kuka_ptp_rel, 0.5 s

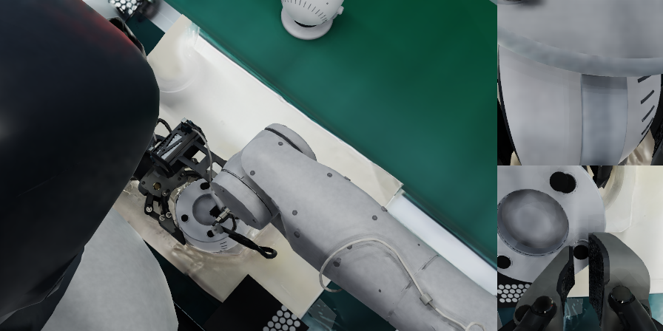R joints 10 -58 -16 -120 -8 0 64, 276 -17 162, 0 25 -97, 100 0 0, 8. L joints 68 -46 -28 -92 71 -38 23, 241 10 71, 1 -98 -19, -99 -3 12, 91. Camera 99 -205 1098, 23 21 -95, 66 -75 0

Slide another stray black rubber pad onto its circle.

R: PTP_REL {A1 -0.56, A2 0.11, A3 -0.72, A4 0.30, A5 -0.94, A6 -0.19, A7 -0.68}
R: GRIP(7.2)
L: GRIP(84.1)
